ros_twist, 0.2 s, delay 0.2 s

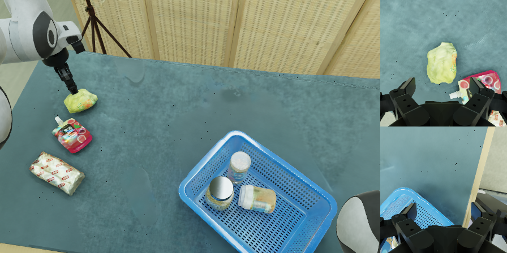R 275 -386 188, 0 0 -100, -98 -20 0, 85. L 640 421 130, -1 0 -100, -75 -66 0, 85. Camera 100 -41 857, 51 7 -86, 14 -99 0

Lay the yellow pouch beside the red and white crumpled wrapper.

finished: true
